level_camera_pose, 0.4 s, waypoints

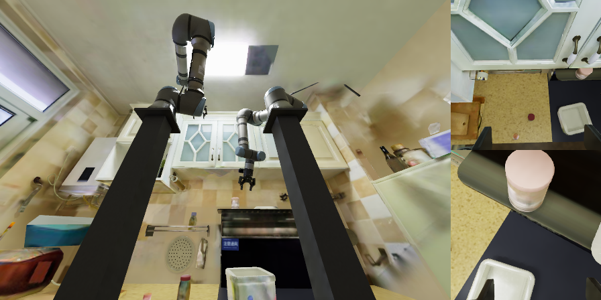R 161 -297 1028, -15 91 39, 87 -6 48, 87. L -247 -889 835, 2 88 48, 100 -1 -1, 88. Camera 305, 0 -55 83, 100 0 0
R540426507485591539587494548087 L438278459502588548600499499088

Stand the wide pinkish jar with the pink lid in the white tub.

R525428527472571565592500540088
